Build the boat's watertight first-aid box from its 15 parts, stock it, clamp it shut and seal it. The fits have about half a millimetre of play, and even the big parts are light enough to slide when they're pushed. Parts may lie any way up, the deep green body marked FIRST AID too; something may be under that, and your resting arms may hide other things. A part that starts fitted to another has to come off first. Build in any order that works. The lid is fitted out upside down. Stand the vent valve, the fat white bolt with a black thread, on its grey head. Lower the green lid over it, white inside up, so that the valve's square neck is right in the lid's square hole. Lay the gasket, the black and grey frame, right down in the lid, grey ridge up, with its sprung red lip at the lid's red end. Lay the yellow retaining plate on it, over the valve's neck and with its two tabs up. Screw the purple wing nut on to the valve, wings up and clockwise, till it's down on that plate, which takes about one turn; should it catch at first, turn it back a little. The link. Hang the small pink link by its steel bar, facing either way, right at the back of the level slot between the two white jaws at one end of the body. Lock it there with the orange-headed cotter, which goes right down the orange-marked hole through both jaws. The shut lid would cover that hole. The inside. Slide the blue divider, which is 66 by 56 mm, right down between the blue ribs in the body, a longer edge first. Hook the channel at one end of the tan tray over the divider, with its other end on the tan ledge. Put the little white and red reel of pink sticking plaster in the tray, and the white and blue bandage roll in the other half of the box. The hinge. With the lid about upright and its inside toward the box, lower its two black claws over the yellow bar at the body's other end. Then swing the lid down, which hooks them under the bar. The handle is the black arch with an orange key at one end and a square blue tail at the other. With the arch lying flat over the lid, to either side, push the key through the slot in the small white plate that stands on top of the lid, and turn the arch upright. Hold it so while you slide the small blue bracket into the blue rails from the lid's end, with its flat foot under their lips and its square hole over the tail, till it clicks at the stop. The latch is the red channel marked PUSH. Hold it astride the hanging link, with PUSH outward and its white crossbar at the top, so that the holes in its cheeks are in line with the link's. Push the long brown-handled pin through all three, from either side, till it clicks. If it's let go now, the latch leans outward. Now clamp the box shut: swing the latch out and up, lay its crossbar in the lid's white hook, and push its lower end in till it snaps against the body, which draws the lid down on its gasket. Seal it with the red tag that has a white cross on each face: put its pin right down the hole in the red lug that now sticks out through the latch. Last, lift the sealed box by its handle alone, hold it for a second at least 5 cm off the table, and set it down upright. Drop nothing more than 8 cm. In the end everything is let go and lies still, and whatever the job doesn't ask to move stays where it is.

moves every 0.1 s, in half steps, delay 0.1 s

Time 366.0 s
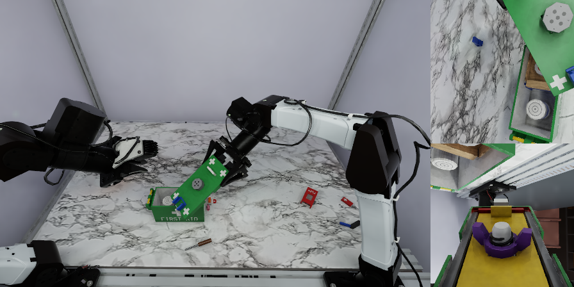C541 R501616346429553453558506419084 L459603345556569546520543412020

L498506499
L499506497
L519504498501516507500
L539502497507530512500
L558498499510542516500
L570486498515550516500
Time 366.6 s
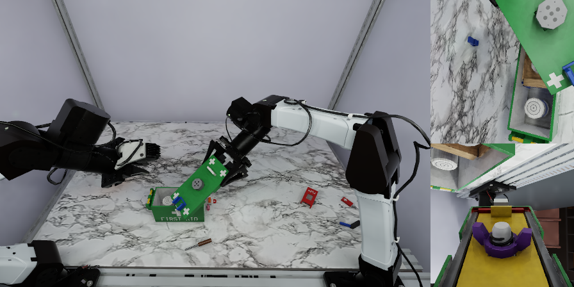C541 R501616346429553453558505419084 L461605345555572543513543411020

L573472500518554513500
L572472497520556514500
L571476494519556516500
L570480493519556516500
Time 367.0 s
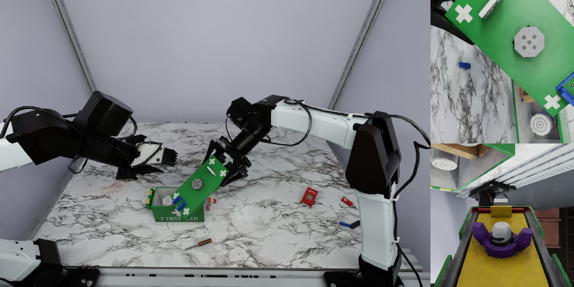C541 R502616346429553453558505419084 L472603345558574534488549414020

L570482493516556517500
L568482493516556517500
L568484493516556517500
L562488490516554517500
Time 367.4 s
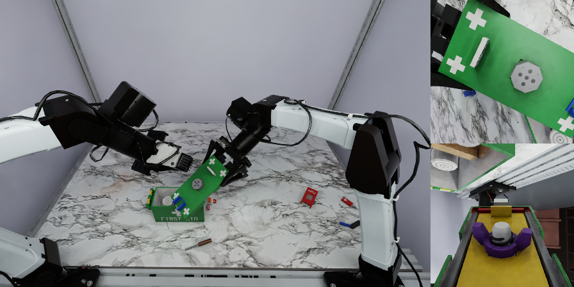C541 R502617346429553453558505419084 L482602345558577525462553424020

L544490488512542512500
L536492489508538511500
L530492488506532510500
L533490491506530510500
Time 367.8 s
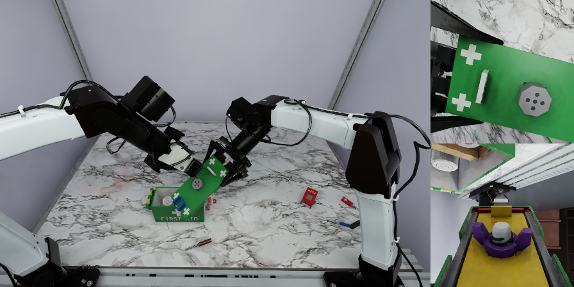C541 R502617346429554454558505419084 L490601345557580519445554437020

L531494491505528509500
L520496490502522505500
L518496491502520505500
L519494489502518505500
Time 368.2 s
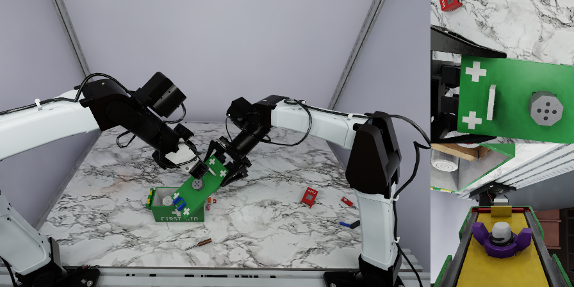C541 R502617346429554454558505419084 L494600345555582516436554445020

L524492492503520504500
L524494492502520505500
L517498493500514504500
L511498492499510502500
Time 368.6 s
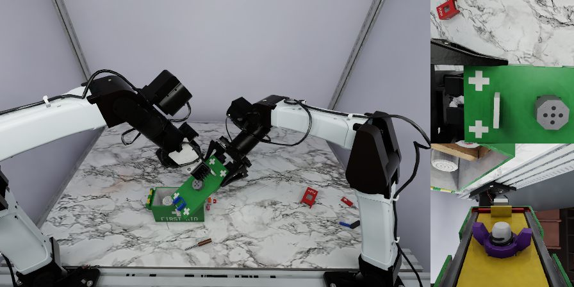C541 R502617346429554454558505419084 L496600345554583514431553451020

L507498490497508501500
L504496491496506500500
L506496492496504500500
L506496492
